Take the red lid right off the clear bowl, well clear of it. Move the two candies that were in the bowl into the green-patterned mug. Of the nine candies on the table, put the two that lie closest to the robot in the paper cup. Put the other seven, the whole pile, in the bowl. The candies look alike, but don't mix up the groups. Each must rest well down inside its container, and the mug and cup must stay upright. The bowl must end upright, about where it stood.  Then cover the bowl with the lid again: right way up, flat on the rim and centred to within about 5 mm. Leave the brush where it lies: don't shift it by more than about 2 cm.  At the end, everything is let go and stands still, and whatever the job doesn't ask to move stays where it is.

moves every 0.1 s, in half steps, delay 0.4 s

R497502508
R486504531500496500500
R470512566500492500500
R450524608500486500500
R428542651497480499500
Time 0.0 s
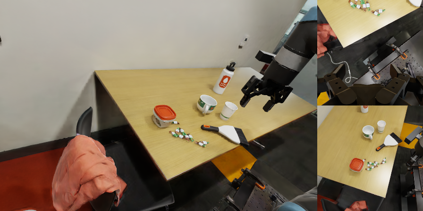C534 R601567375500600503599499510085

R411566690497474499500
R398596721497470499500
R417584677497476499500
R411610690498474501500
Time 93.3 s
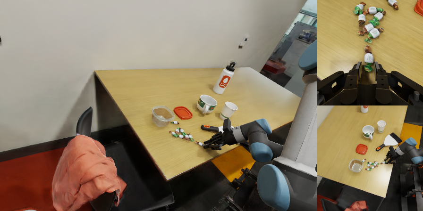C534 R612660422447582522539501592025

R501500502
R501500502500500500488
hold
hold
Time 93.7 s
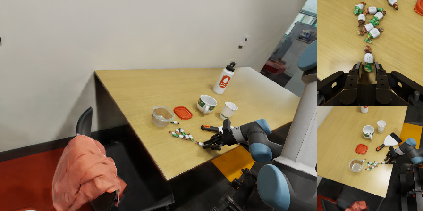C534 R611661422447582522539501592018

hold
hold
hold
hold
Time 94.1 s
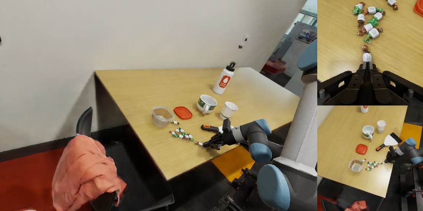C534 R611661422447582522539500592004

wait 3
R500486500
R500474500
R502438499493500483496
R503406497488498468496
R505378496482498453496
R506360498478498444496
R514352507478498438496
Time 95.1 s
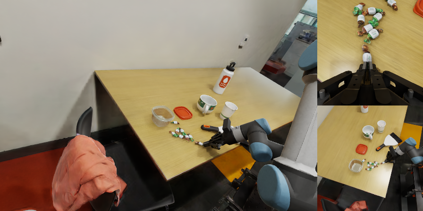C534 R611660422447582522539500592004

R521350520477498436496
R518384519483498451496
R514418514489500466496
R507450508495500481496
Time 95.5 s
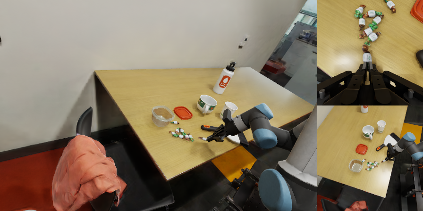C534 R612648423461591515538501592004

R504472505498500490496
R503486503
R501492502
R501496502
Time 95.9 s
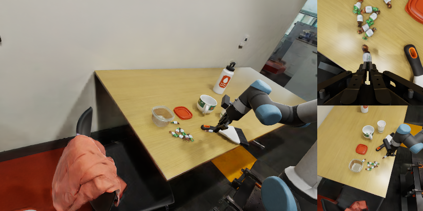C534 R614634424482598507538500593004

hold
hold
hold
hold
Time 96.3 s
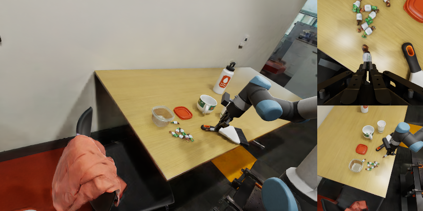C534 R615631425485599507538500593004

R503500507
R513496533499500496496
R530492570497500493496
R552486615495500487496
R575482657495502481496
R600478695492502475496
R621476721491502471496
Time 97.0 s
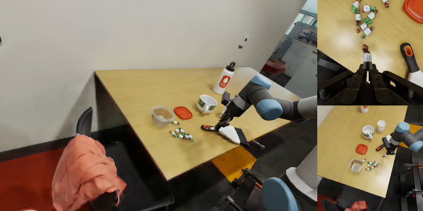C534 R615631426485599507538499593004

R601482675491500478496
R616482684490500476496
R628482688488500475496
R648482700486500471496
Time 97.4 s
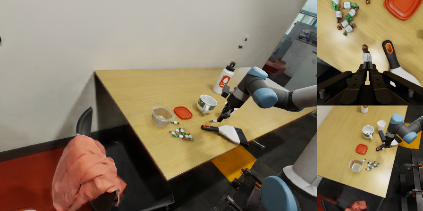C534 R623628443492600505538498592004

R662482703486500469496
R627488654489500477496
R629490641487498477496
R623494626487498479496
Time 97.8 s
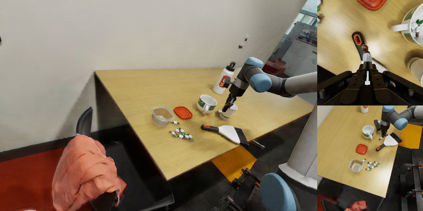C534 R634626464501600502538497592004

R621496616487498479496
R610498599488498481496
R587500573490500487496
R560502547492500490496
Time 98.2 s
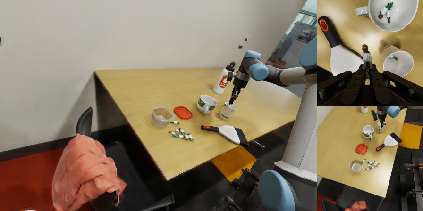C534 R653623488513599497538498593004

R536504527494500496496
R520506512
R510506505
R507506502
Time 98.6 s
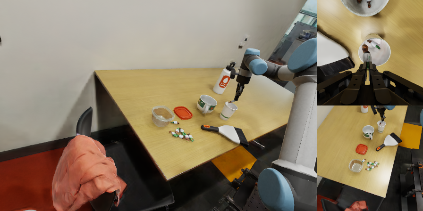C534 R665622500521598493537499593004

R504506500
R504506499
R502506499
hold
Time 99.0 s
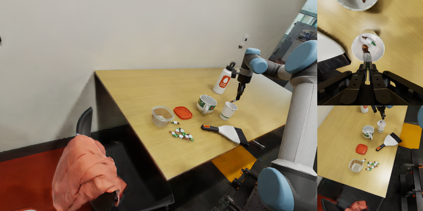C534 R668622503522597492537499593004

hold
hold
hold
hold
